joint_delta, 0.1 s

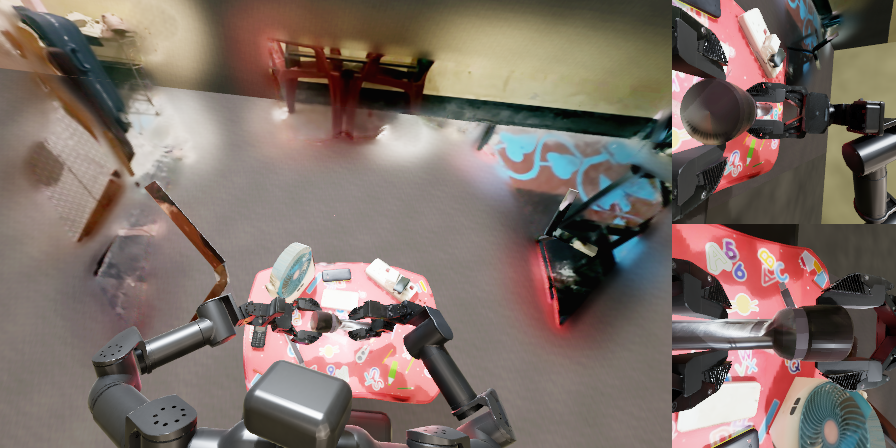R joints -14 -40 32 -102 4 17 68, 365 -96 114, -6 68 -73, 100 9 0, 33. L joints -41 55 -77 -103 41 -1 -31, 355 1 173, 8 -91 -41, -99 -10 4, 68. Camera 72 -39 1336, 49 2 -87, 8 -100 2

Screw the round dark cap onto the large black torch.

R500500500500500500500467 L501478496514482494509459
